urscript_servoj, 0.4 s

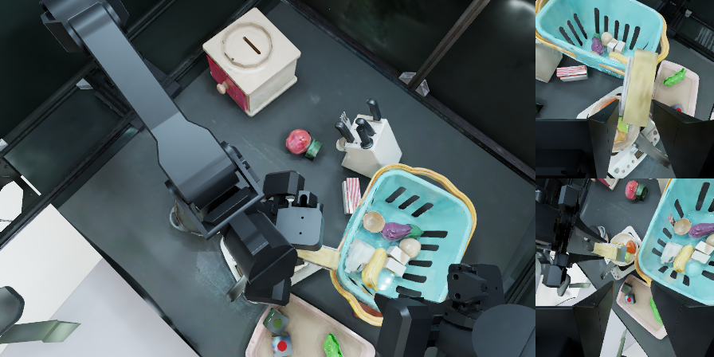R joints 6 69 71 -57 0 62, -25 -165 261, -5 57 -82, 52 -68 -51, 42. L joints -14 112 99 -43 -18 -41, -46 -30 187, 21 -57 -80, -84 -52 15, 31. Camera -103 -4 735, 19 15 -97, 66 -75 1
servoj([0.1027, 1.2090, 1.2469, -0.9967, -0.0082, 1.0782]) # right
rq_move(130) # right
servoj([-0.2432, 1.9631, 1.7206, -0.7489, -0.3201, -0.7074]) # left
rq_move(162) # left

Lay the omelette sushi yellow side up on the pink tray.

rq_move(126) # right
servoj([-0.3483, 2.2357, 1.9754, -0.6010, -0.2772, -0.4450]) # left
rq_move(255) # left
